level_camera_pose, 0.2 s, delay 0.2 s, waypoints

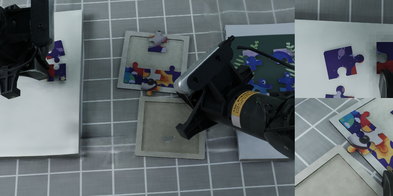R 49 695 343, -55 64 54, 71 1 71, 0. L -176 665 369, 37 93 5, 8 2 -100, 8. Camera 711, -1 90 43, 100 2 0
R512674336445564554571501571000 L456666342537593505508502400008

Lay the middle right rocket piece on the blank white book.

R512674336445564554571501570000 L456669341537593503508500400003
